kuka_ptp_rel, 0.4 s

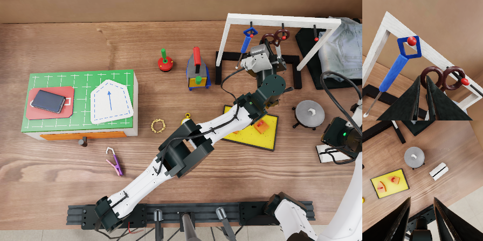R joints -32 65 71 -77 0 0, 191 -374 240, 28 -19 -94, -55 -84 1, 42. L joints -56 153 125 39 -53 -28, 492 -226 233, 99 -3 11, -9 -80 60, 12. Camera 25 35 903, 32 0 -95, -2 -100 0

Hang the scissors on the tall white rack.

R: GRIP(42.2)
L: PTP_REL {A1 -0.09, A2 0.41, A3 0.95, A4 -0.28, A5 -0.58, A6 0.09}
L: GRIP(27.4)
